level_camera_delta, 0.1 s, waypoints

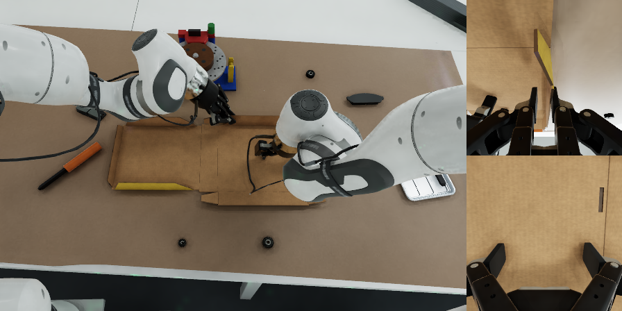R 163 833 463, 0 97 22, 100 0 0, 87. L 23 791 564, 56 83 1, -1 -1 100, 19. Camera 837, 3 87 49, 100 -4 0

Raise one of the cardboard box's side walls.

R500516499498501500499 L511506505500502498499
